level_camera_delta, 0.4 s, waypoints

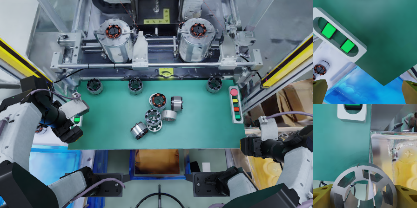R 343 685 96, -7 95 32, 100 6 6, 60. L -323 658 159, -2 100 3, 68 4 -73, 85. Camera 944, -1 94 34, 100 1 0

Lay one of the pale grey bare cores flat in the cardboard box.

R573531485506507497460 L594471527502557497501
